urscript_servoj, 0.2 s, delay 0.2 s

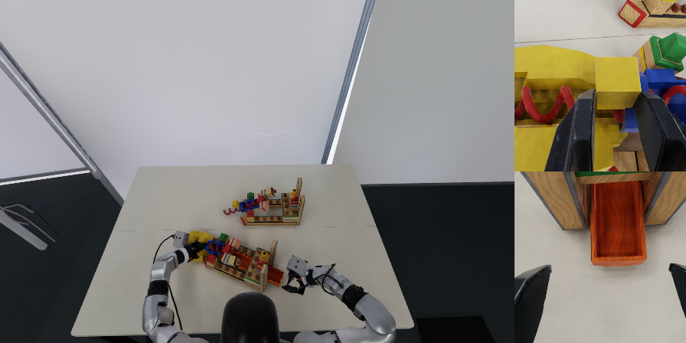R joints -70 -95 78 -22 71 18 31, 257 -131 98, 28 64 -72, 89 -45 -5, 73. L joints -50 54 -23 38 -60 38 -39, 406 194 82, 66 -59 -47, -42 -81 42, 24. Camera -64 -9 1015, 67 -3 -74, -4 -100 0
servoj([-1.2193, -1.6628, 1.3547, -0.3805, 1.2396, 0.3191, 0.5431]) # right
rq_move(30) # right
servoj([-0.8795, 0.9363, -0.3988, 0.6645, -1.0493, 0.6635, -0.6745]) # left
rq_move(181) # left

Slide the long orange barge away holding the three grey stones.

servoj([-1.1393, -1.5898, 1.4046, -0.2983, 1.1597, 0.1953, 0.5075]) # right
rq_move(31) # right
servoj([-0.8707, 0.9290, -0.4119, 0.6609, -1.0457, 0.6714, -0.6824]) # left
rq_move(227) # left
